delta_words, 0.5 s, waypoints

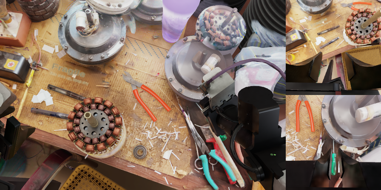R 159 679 182, -39 64 66, 81 -10 57, 16. L -253 571 128, 51 62 60, 75 2 -66, 60. Camera 748, 0 95 30, 100 0 0

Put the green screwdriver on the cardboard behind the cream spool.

R left 7 down 54 away 6 tipnear 2 tipright 1 close 1 L right 0 tipaway 0 open 1
